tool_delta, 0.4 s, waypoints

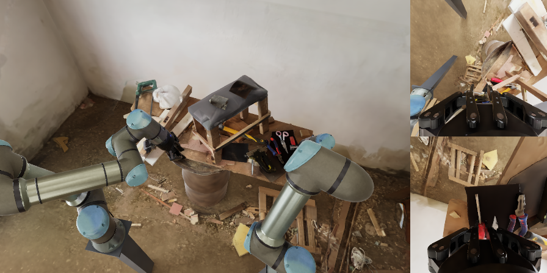R 499 1187 767, -8 88 46, -99 -4 -10, 16. L -104 969 600, 44 89 10, -17 -2 99, 37. Camera 1231, 0 81 58, 100 0 0

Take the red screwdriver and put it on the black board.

R507500511500500500484 L500500500500500500499
